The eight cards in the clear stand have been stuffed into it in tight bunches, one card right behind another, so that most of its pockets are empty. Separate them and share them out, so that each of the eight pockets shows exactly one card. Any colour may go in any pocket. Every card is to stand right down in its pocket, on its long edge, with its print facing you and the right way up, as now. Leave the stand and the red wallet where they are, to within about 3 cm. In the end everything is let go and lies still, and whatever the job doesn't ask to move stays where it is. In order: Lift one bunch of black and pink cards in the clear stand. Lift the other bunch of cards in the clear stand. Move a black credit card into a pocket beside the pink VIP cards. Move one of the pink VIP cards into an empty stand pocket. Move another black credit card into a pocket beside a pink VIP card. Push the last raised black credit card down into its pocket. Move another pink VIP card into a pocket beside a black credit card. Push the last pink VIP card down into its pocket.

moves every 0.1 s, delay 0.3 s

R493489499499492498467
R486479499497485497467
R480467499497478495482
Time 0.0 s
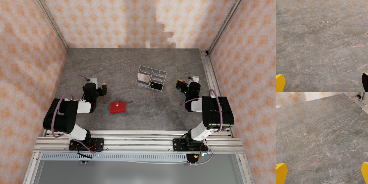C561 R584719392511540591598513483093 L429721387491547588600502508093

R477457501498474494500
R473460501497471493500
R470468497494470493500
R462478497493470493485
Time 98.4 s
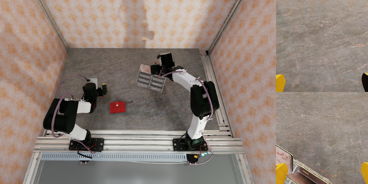C561 R537708414485571569598501520093 L429721387492547588600502508093

R500502500
R500502500
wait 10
R500500499
hold
R501500498
R502498498
R503497497
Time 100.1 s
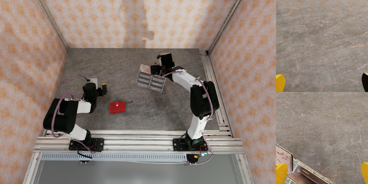C561 R537708414485571569598501520093 L429721387492547588600502508093

R503496497
R503495498
R503494498
R503495499
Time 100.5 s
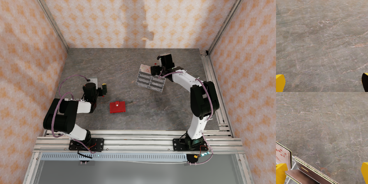C561 R537709413486572568598500520093 L429721387492547588600502508093

R503496500
R502496501
R502496500
R502496500
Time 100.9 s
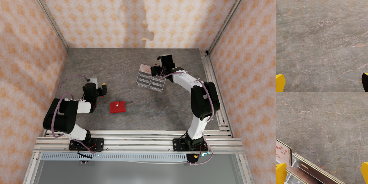C561 R538709412486571569598500520093 L429721387492547588600502508093

R502496500
R502497501
R501499500
hold
hold
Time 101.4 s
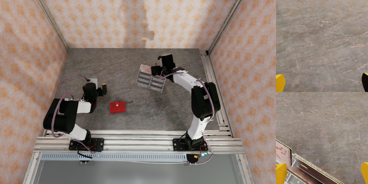C561 R538708412486571569598500520093 L429721387492547588600502508093

hold
R499500500500500500489
R499500500500500500489
R499500500500500500493
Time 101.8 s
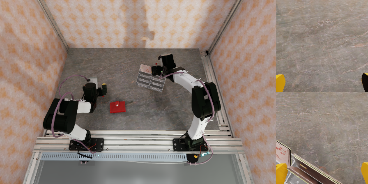C561 R538708412485571569598500521093 L429721387492547588600502508093

hold
hold
hold
hold
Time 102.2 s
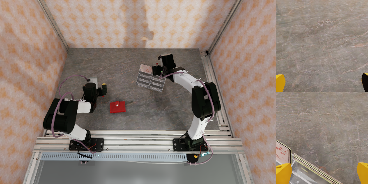C561 R538708412485571569598500521082 L429721387492547588600502508093

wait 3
R500493499500500500512
R500487499500500500512
R502478496501498501507
R504471494502496502500
